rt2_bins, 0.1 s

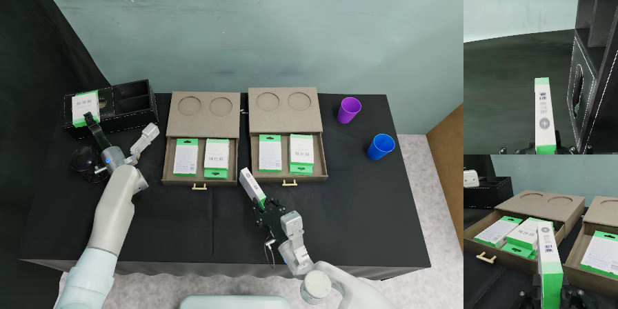R 408 -47 100, 85 49 -18, 49 -87 -6, 20. L 620 464 154, 79 61 0, 0 0 -100, 17. Camera 150 4 916, 44 4 -90, 5 -100 -2

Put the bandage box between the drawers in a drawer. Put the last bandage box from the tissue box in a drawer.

0 132 127 132 138 135 122 203 122 118 128 126 134 126 215
